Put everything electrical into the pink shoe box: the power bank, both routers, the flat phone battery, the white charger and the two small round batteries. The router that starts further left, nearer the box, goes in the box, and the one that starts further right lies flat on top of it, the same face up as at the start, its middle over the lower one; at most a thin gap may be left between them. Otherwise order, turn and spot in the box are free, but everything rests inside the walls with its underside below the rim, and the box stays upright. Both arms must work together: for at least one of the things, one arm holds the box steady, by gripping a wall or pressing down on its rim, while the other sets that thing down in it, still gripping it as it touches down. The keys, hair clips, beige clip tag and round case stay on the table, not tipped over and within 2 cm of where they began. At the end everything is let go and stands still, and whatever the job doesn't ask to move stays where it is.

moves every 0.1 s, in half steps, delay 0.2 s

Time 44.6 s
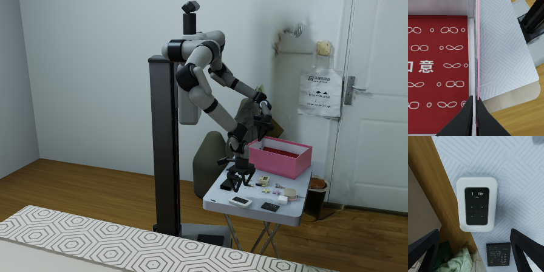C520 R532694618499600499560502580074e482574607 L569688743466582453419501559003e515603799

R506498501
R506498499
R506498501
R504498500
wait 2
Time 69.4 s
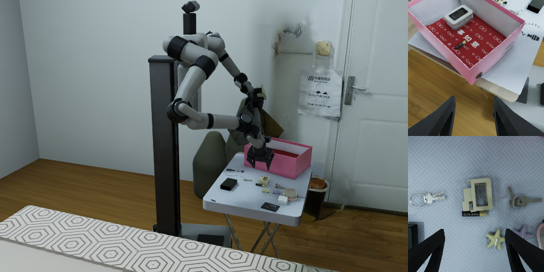C520 R559689657514594531591500458063e471611624 L570660772513562423401501484039e506565820

R501514506
R499514506
R500514504
R500514504
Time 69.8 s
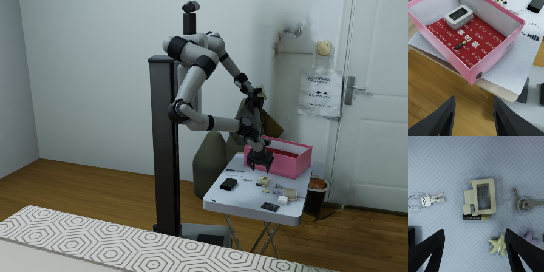C520 R560693657515594532590500457063e472612625 L570660772513562423401501484039e506565820

R500508502
R498502504
R501500506
R501500506
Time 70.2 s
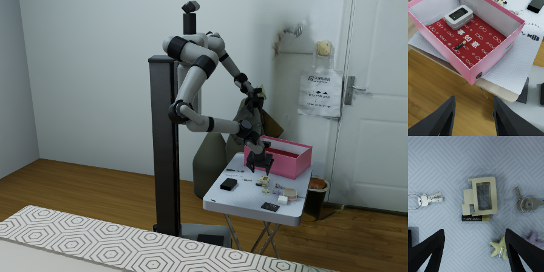C520 R560694657515594532590500457063e472612626 L570660772513562423401501484039e506565820

R501498506
R498498504
hold
hold
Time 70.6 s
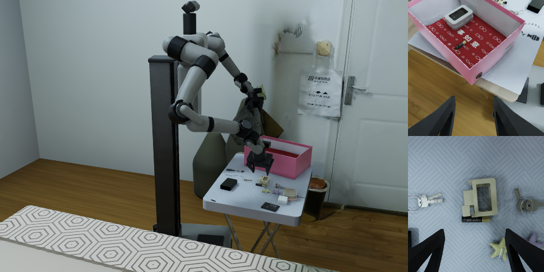C520 R560694658515594532591500458063e472613627 L570660772513562423401501484039e506565820

R500530498
R500560498
R498556498
R498546504
R506544501
R504536500
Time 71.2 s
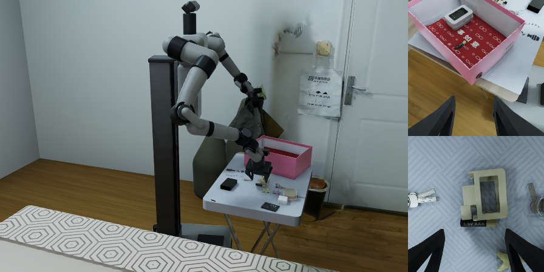C520 R559706657515594532591500458063e474616630 L570660772513562423401501484039e506565820

R500518504
R504502503502500500468
R500500502502500500468
R500500500500500500480
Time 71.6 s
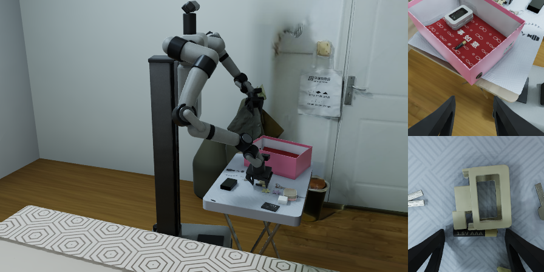C520 R560710657515594532590500457047e475617632 L570660772513562423401501484039e506565820

R498500500500500500491
R498500500500500502491
R498500500500500502491
R491498495
R485496490
R487486492
R491478493
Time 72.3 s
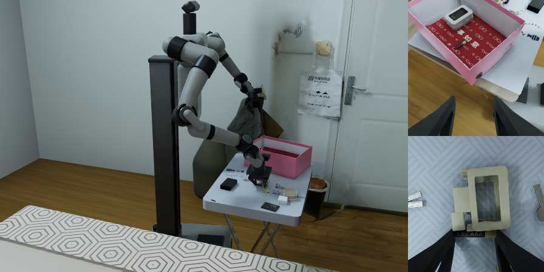C520 R559709657515594532591500458042e475617632 L570660772513562423401501484039e506565820

R498460496
R497450494
R495436493
R491428493
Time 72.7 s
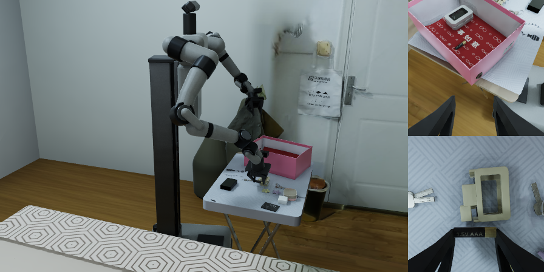C520 R559703656515593532591500458042e472614628 L570660772513562423401501484039e506565820

R493454495
R493486495
R490504497
R494502499
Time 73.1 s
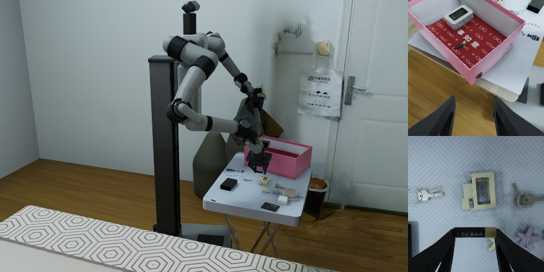C520 R558693655516594532591499458042e470611624 L570660772513562423401501484039e506565820

R496500500
hold
hold
hold
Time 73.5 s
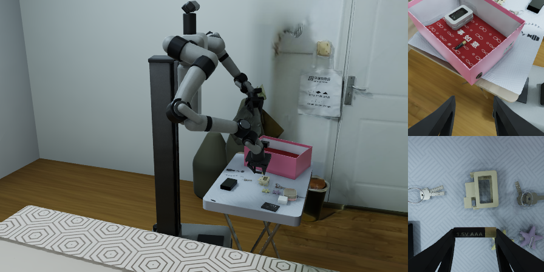C520 R558693655515594532591500458042e470611624 L570660772513562423401501484039e506565820

hold
R515484520500502500490
R531470543500504500490
R549458558502502496490
R544464533499502494490
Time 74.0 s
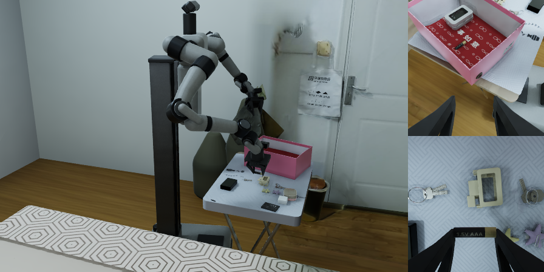C520 R557693659512594532590503456042e472611625 L570660772513562423401501484039e506565820

R538468528498504496490
R539466542
R547458557502504498490
R545462537499504494490
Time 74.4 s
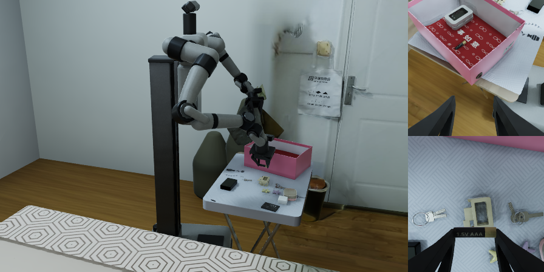C520 R565687669514594532588503453042e478614628 L570660772513562423401501484039e506565820

R545468535497504494490
R544472547
R549468558502504498490
R545470537
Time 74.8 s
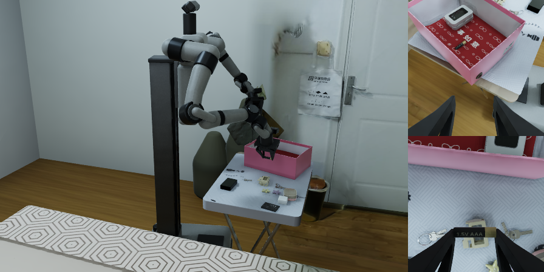C520 R572681678515594531587502451042e486615632 L570660772513562423401501484039e506565820

R545478539500504496490
R544486549
R550486560500504498490
R546480543
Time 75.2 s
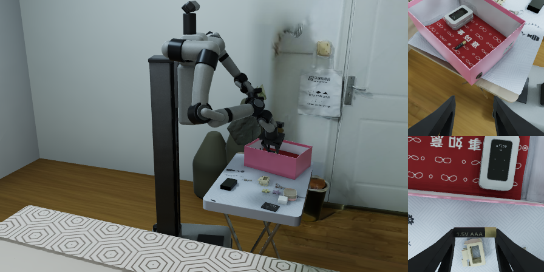C520 R579679687516594531586503449042e494617639 L570660772513562423401501484039e506565820

R545486541498504496490
R546494549498506496490
R552494560500506496490
R544486549e543494537
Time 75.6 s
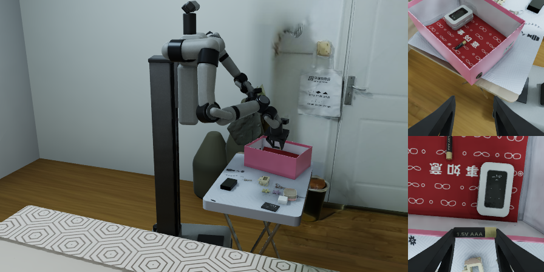C520 R586679694517594530584502446042e502618645 L570660772513562423401501484039e506565820

R546488543498502496490e545488539
R548494549498504498490
R552496562500506498490
R539490552
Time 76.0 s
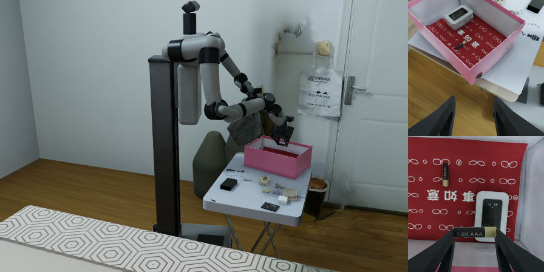C520 R595679705518594530582503443042e511617656 L570660772513562423401501484039e506565820

R539504542
R541528537498502496490
R542544543
R531520537
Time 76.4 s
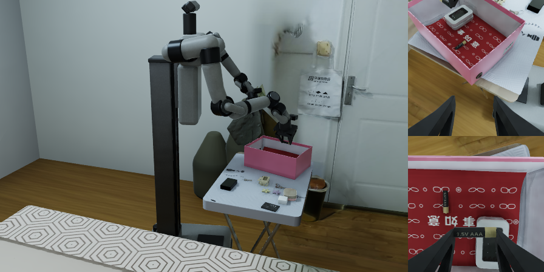C520 R601684714518594529581502442042e517616666 L570660772513562423401501484039e506565820

R519528522
R515544506
R506560499
R500548504
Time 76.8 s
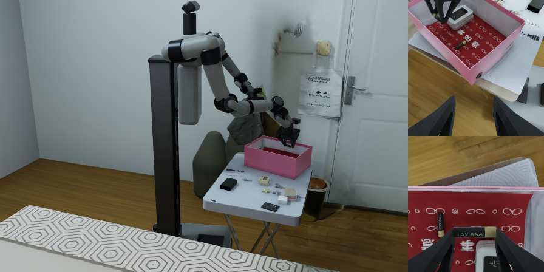C520 R604691718519593530581502442042e520615674 L570660772513562423401501484039e506565820

R506534503
R511520507
R510518503
R510514501
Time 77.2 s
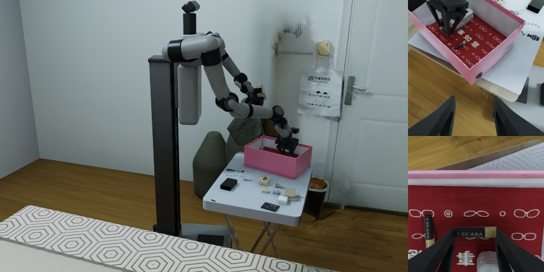C520 R603700718518594530581503441042e521614678 L570660772513562423401501484039e506565820

R510510499
R512506501
R512506499
R510504499
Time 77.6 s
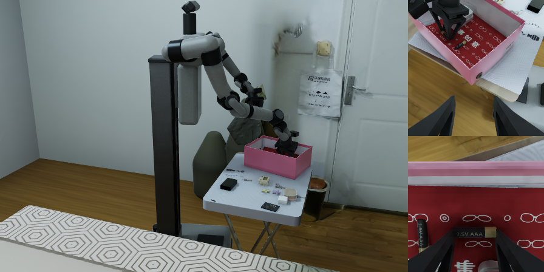C520 R603704718518594530581503441042e523612680 L570660772513562423401501484039e506565820

R510502501
R510502501
R508502497498500496516
R506498497498500496516
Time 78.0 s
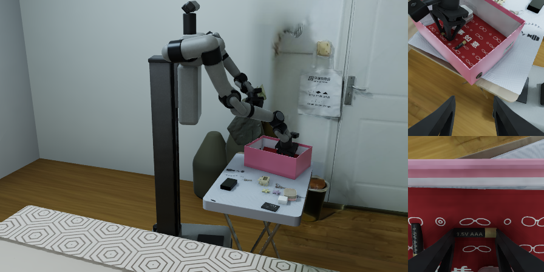C520 R604705718519594530581502441042e524611681 L570660772513562423401501484039e506565820

R504498498498500498512
R504500498
R506498497
R503500496
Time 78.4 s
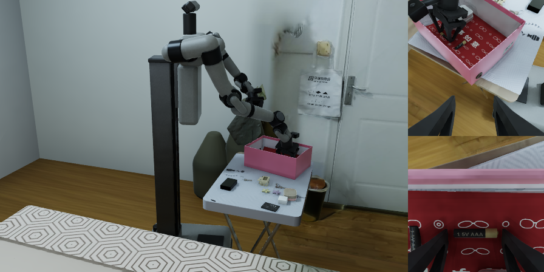C520 R604705718519594529581502441055e525611682 L570660772513562423401501484039e506565820

R504498498
R504496500
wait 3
R500484500
R500470500
R498444500
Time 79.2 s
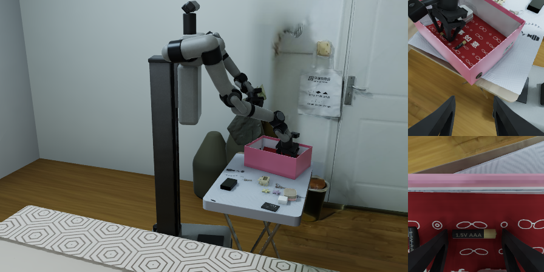C520 R605704718521594528581500442055e524611681 L570660772513562423401501484039e506565820

R491432495
R489410493502500502515
R487398492500500502515
R462408472498498502509
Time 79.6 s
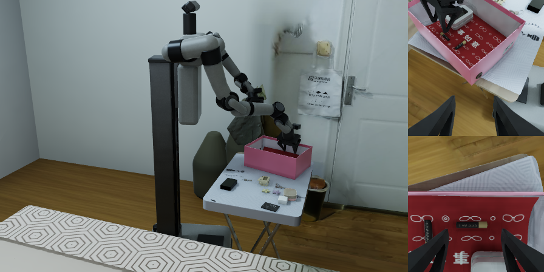C520 R605689719521593529581500442061e520614674 L570660772513562423401501484039e506565820

R444420454497498504500
R431464442495498507500
R428498440493498507500
R425510447495496509500
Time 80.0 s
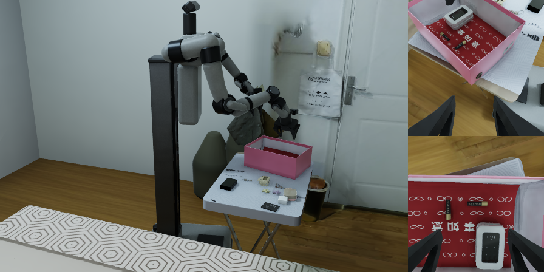C520 R598671713521594528582498443069e516615661 L570660772513562423401501484039e506565820

R446510470499498508500
R452506468499498506500
R441502465498498504500
R430504456497496506500
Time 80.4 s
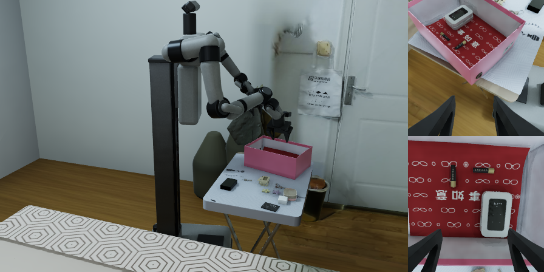C520 R587672703519595525583498445069e508615649 L570660772513562423401501484039e506565820

R446512466497498508500
R446510468497498508500
R439502465499498506500
R429502460497496506500
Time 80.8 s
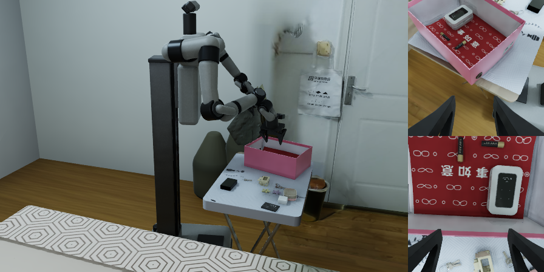C520 R578672696517596523584498446069e501614641 L570660772513562423401501484039e506565820

R446512466497498506500
R446508470497498506500
R441504465499498506500
R432502456497498506500
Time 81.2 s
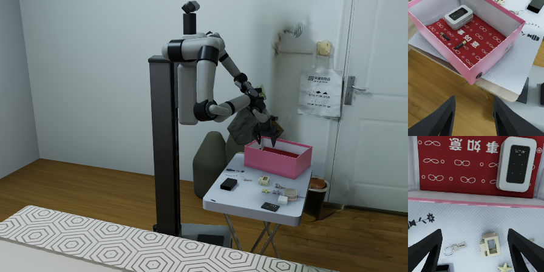C520 R569673690514597521585499448069e495613634 L570660772513562423401501484039e506565820

R448510466497498506500
R450510468
R445508462498498504500
R430510456495496507500e455466457
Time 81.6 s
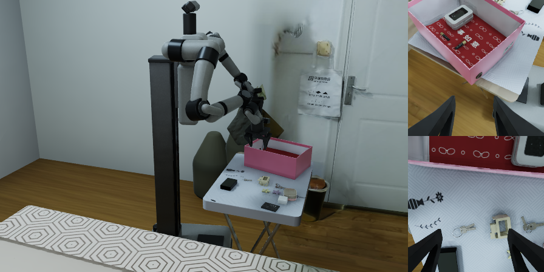C520 R558673682513597519586499449069e486609627 L570660772513562423401501484039e506565820

R448512470497498506500e474472469
R456508469498498502500
R449510464498496502500
R429516458497496506500
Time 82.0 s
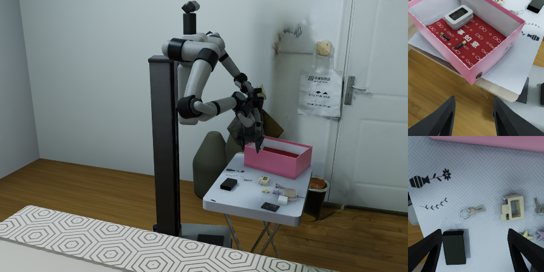C520 R549674675511598517587498451069e479604621 L570660772513562423401501483039e506565820

R442518473497498508500
R448512472497498504500
R448510468498496502500
R435512447493496505500
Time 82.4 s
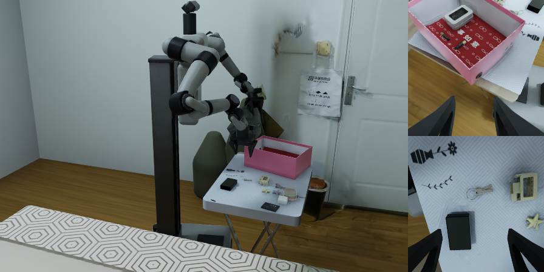C520 R540677670509598516588500452069e474598616 L570660772513562423401501484039e506565820

R459508463495498505500
R458518471497498504500
R456526473498496502500e505458487
R444534468497496506500e507456487
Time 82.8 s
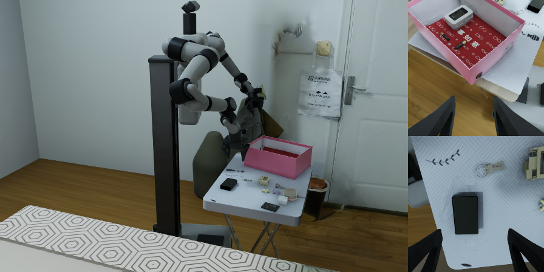C520 R530680662508599513589499454069e475586610 L570660772513562423401501484039e506565820

R460524471497498506500
R496520480
R498526496
R496528498
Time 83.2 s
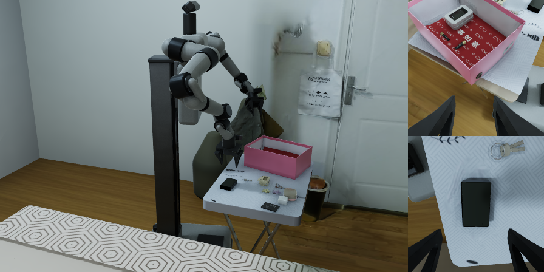C520 R524685658505599511590500456069e475583609 L570660772513562423401501484039e506565820

R497522508e513508507
R499518506e517502506
R506512499
R514508498
